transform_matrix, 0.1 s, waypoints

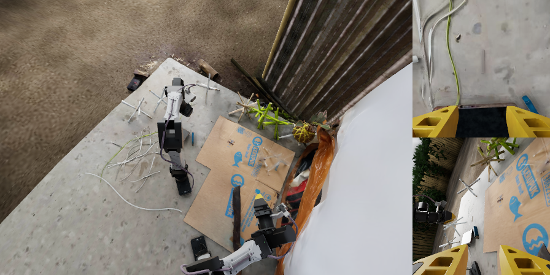R 324 -33 204, 22 95 -23, 37 -30 -88, 25. L 116 542 127, 15 11 -98, 64 -77 1, 40. Camera 59 -73 1137, 12 38 -92, 96 -29 0
right matrix: 0.903 0.366 0.225 0.324 -0.112 -0.305 0.946 -0.033 0.414 -0.879 -0.234 0.204; gripper: 0.025
left matrix: 0.753 0.642 0.148 0.116 0.631 -0.767 0.115 0.542 0.187 0.007 -0.982 0.127; gripper: 0.040

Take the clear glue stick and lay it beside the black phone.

done
